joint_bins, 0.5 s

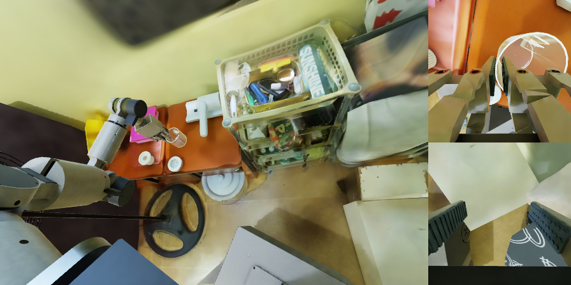R joints 118 -87 69 83 -9 -60 -154, 363 -448 -188, 22 -3 -97, -1 -100 3, 76. L joints -130 -70 83 -84 -20 87 -40, 475 650 -120, 0 -1 -100, 74 -67 0, 7. Base. Head 34 74. Camera 375 30 636, 18 45 -87, 42 -84 -35

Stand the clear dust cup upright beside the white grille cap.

128 128 128 128 128 128 128 255 126 132 127 138 124 121 132 0 128 128 128 128 128
